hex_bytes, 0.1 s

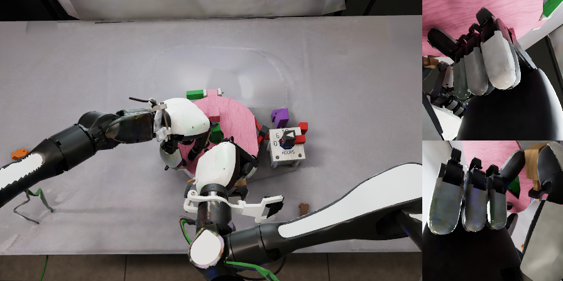R 35 772 180, 16 98 9, 8 8 -99, 14, tips 32 89 71, 37 52 75, 25 72 2, 41 69 -11, 56 66 -23. L -76 775 227, 36 69 -63, 69 26 67, 9, tips 29 -91 71, 31 -60 76, 11 -76 7, 25 -76 -5, 41 -76 -18. Camera 856, -3 94 33, 100 3 0

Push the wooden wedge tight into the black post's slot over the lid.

7E98007FC800800800FFF800800800800800800800800800800800800800800800800800800800800800ED1800800800800800800800800800800800800800800800
